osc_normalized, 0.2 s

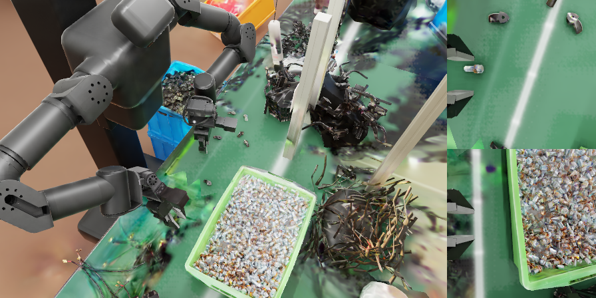R 258 -269 133, 43 0 -90, -9 -99 -5, 29. L 173 81 59, 1 -2 -100, 25 -97 2, 40. Camera 592 -646 1133, -25 55 -79, 91 42 0

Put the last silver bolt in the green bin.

[0.000, 0.000, 0.000, 0.000, 0.000, 0.000, 0.46, -0.023, 0.017, -0.014, 0.001, 0.005, 0.001, 0.24]
